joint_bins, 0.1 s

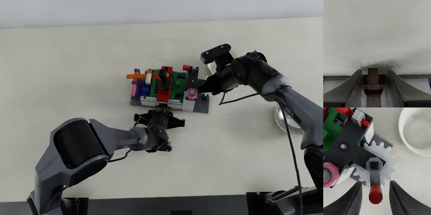R joints 23 95 -65 1 44 -1, 349 -160 149, 32 13 -94, 37 -93 0, 32. L joints -57 119 -55 89 30 49, 310 12 16, 64 -9 -77, 15 99 1, 28. Camera -17 -1 830, 40 1 -92, -2 -100 -2

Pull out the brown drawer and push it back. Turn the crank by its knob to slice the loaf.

129 127 129 126 126 131 0 128 128 127 127 128 131 0
